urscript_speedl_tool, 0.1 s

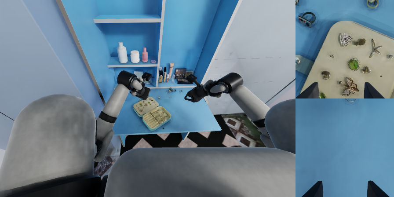R 246 449 449, -36 82 45, 78 0 62, 34. L -16 449 464, 29 82 48, 85 0 -52, 34. Base. Camera 563, 0 72 70, 100 0 0

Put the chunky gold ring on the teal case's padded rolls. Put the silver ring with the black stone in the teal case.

speedl(in_tool([0.000, 0.000, 0.000, 0.00, 0.00, 0.00]), a=5) # right
rq_move(156) # right
speedl(in_tool([0.000, 0.000, 0.000, 0.00, 0.00, 0.00]), a=5) # left
rq_move(159) # left
set_base([0.050, 0.009, 0.00])
